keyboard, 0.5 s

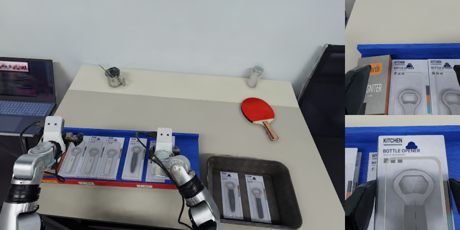R -10 653 371, 3 71 70, 100 0 -4, 68. L -341 604 392, -1 58 81, 100 7 -4, 79. Camera 774, 2 78 63, 100 -3 0

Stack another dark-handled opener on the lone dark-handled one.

R> a17 f2 w5 x5
